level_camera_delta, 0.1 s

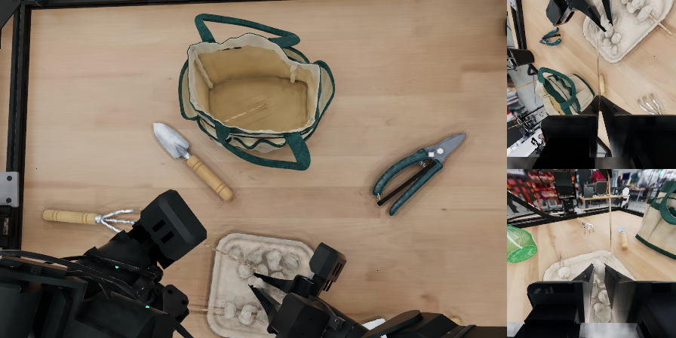R -44 655 -81, -79 41 45, 49 -1 87, 11. L -141 552 -6, 37 85 38, -71 52 -48, 1. Camera 706, -8 99 12, 100 8 0

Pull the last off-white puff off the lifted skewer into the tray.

R496502497500500500494 L500500500500500500499
